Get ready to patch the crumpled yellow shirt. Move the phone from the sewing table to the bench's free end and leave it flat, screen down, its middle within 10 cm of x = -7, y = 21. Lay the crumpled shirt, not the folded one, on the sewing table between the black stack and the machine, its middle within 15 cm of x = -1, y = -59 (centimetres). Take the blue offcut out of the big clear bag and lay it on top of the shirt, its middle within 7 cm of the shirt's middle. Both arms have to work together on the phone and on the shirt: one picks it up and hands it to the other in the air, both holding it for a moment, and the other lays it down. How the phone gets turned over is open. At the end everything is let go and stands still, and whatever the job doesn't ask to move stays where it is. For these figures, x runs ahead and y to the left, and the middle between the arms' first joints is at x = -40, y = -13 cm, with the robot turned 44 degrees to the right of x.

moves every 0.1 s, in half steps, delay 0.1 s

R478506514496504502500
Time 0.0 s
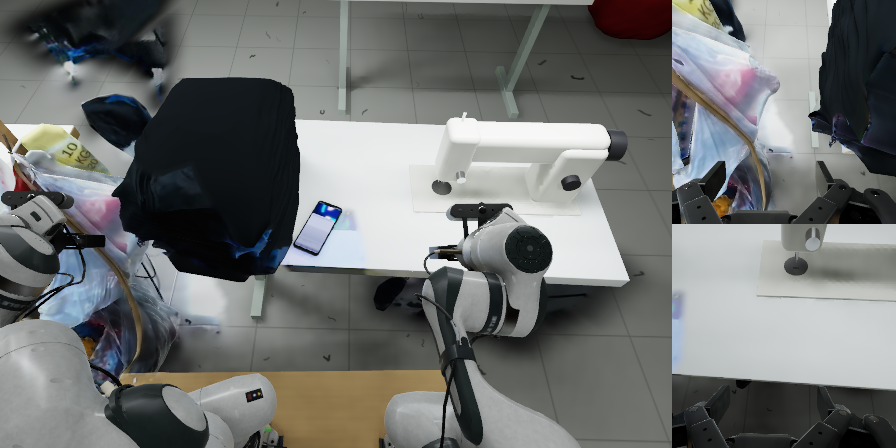C557 R572707366502588547600499499089e558655218 L359704371502587550600499498089e442634253

R459512528490508503500
R428520548483510504500
R417520559479512504500
R409522562479514506500
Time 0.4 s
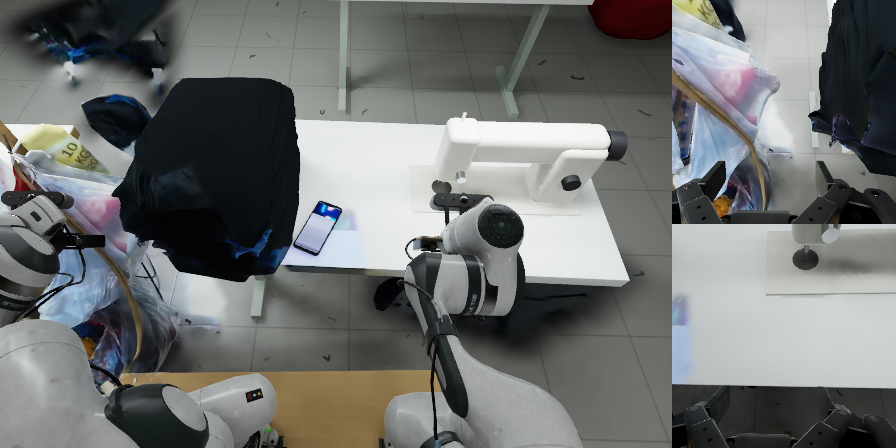C557 R560711373502593538600501493089e558647228 L359704371502587550600499498089e442634253

R409522562477516506500
R411524561477516506500
R407522560477516506500
R407522560479514506500
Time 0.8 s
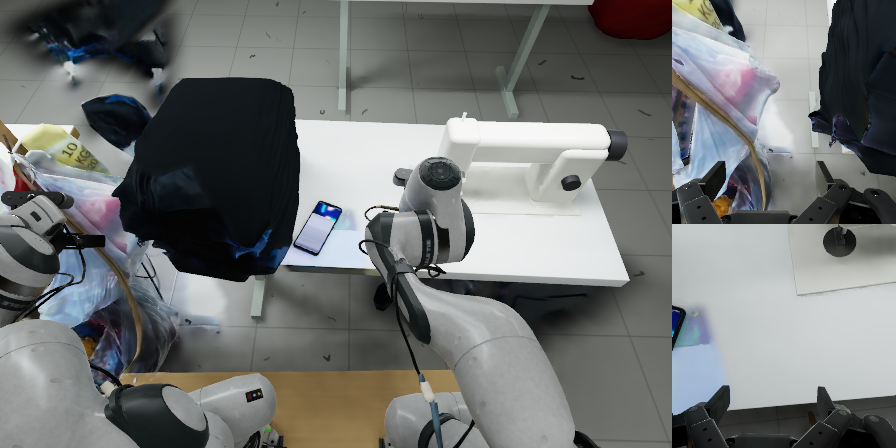C557 R541716386501597522598503481089e556634253 L359704371502587550600499498089e442634253

R409522560477514506500
R409524560477516506500
R407522562477516506500
R407522562477514506500
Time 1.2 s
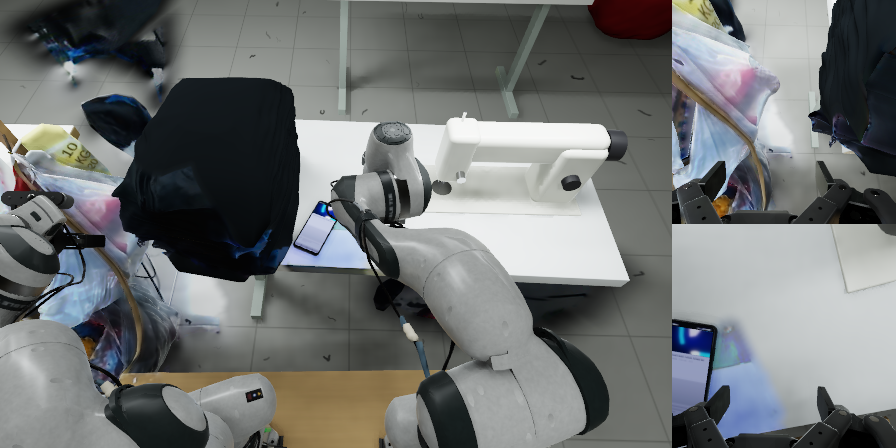C557 R519722400498600505595503468089e552631283 L359704371502587550600499498089e442634253

R407522560477514506500
R411522561477514504500
R413520559479514504500
R428514548484512502500
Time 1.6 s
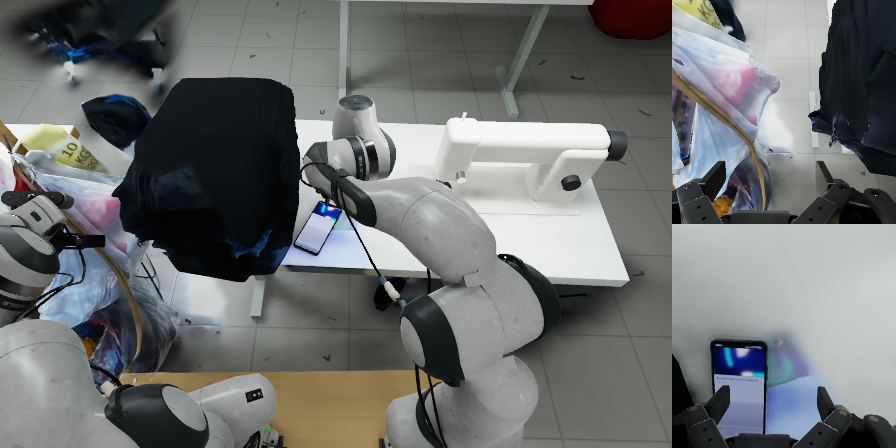C557 R501728412494599490591501458089e550637306 L359704371502587550600499498089e442634253

R444512538486510502500
R474504517492504501500
R491498505
R502496496
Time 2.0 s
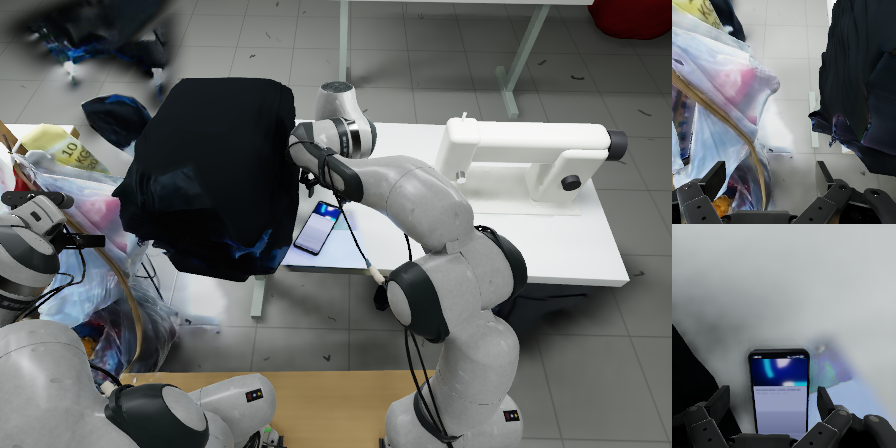C557 R496729416493599486589500455089e548641317 L359704371502587550600499498089e442634253

R500498496
hold
hold
hold
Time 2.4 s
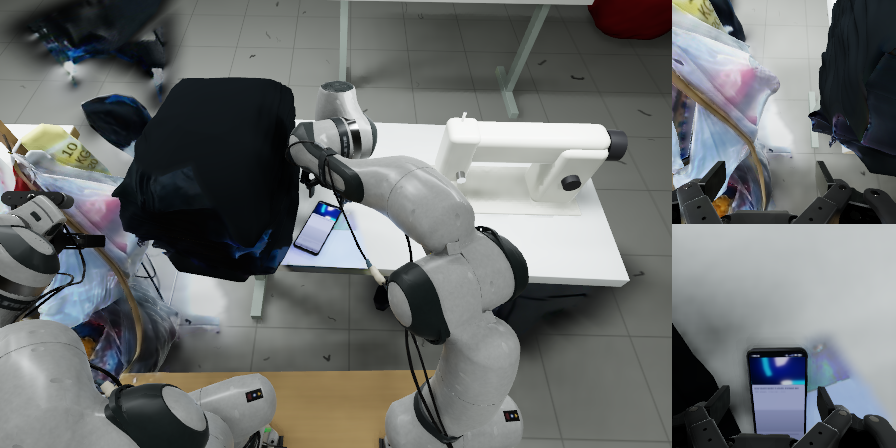C557 R496729415493599486590500455089e548641317 L359704371502587550600499498089e442634253

hold
R502520500
R504540502500496500500
R504554500
R504548500
R502532496
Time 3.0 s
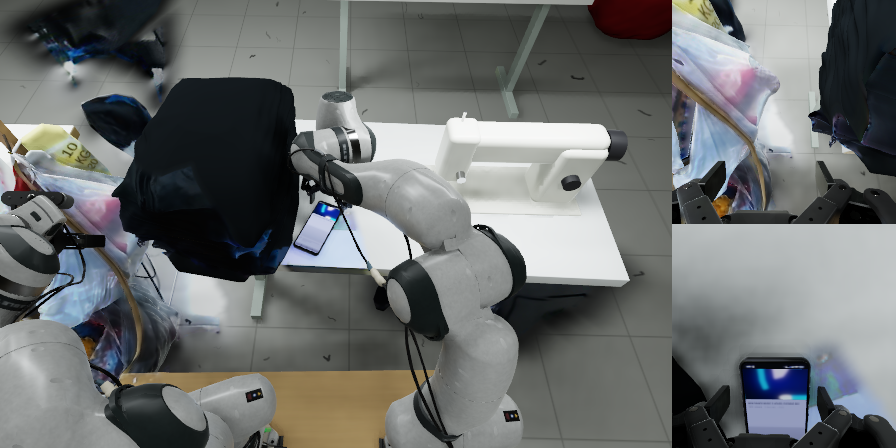C557 R496738415493599485590500457089e548642318 L359704371502587550600499498089e442634253

R500524498
R500520500
R500518502
R502510502502498498471
